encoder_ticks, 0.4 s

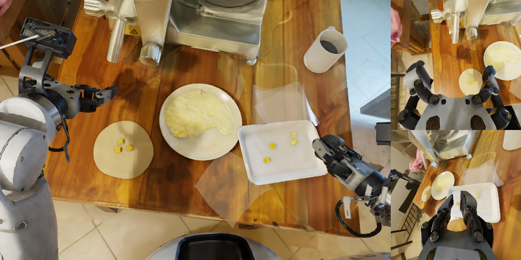R joints -121 -65 83 -136 -47 7 26, 334 -129 147, 81 45 -39, 23 -84 -49, 15. L joints 89 -75 -111 -118 58 -25 -65, 451 346 184, 77 -20 -60, -27 -96 -2, 120. Camera 151 197 698, 36 -12 -93, -4 -99 11
673,1304,2993,502,1508,2128,2346,15,3058,1196,782,700,2708,1766,1305,120

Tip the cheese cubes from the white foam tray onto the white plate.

619,1336,3122,509,1669,2085,2421,15,3058,1196,782,700,2708,1766,1305,120
